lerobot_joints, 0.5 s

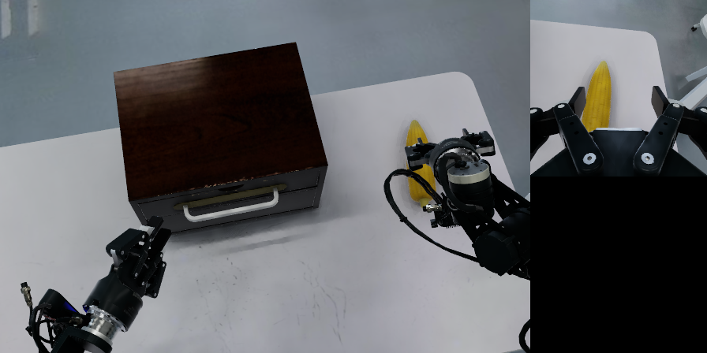R joints 43 -36 47 75 84 -44 44, 528 -378 156, 65 -26 -72, -10 -96 25, 77. L joints -30 49 -24 -107 1 8 -19, 435 141 227, 80 -57 -19, 35 19 92, 31. Camera 98 40 1155, 39 -8 -92, -20 -98 0
{"right_j1.pos": 43.0, "right_j2.pos": -35.5, "right_j3.pos": 46.8, "right_j4.pos": 75.5, "right_j5.pos": 83.5, "right_j6.pos": -44.3, "right_j7.pos": 44.0, "right_grip.pos": 88, "left_j1.pos": -30.0, "left_j2.pos": 49.1, "left_j3.pos": -23.8, "left_j4.pos": -106.6, "left_j5.pos": 1.0, "left_j6.pos": 8.3, "left_j7.pos": -18.7, "left_grip.pos": 35}

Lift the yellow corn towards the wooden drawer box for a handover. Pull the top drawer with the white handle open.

{"right_j1.pos": 53.0, "right_j2.pos": -35.2, "right_j3.pos": 27.1, "right_j4.pos": 65.3, "right_j5.pos": 105.4, "right_j6.pos": -37.8, "right_j7.pos": 44.3, "right_grip.pos": 88, "left_j1.pos": -37.1, "left_j2.pos": 40.5, "left_j3.pos": -19.9, "left_j4.pos": -98.1, "left_j5.pos": 2.6, "left_j6.pos": 6.5, "left_j7.pos": -7.9, "left_grip.pos": 35}
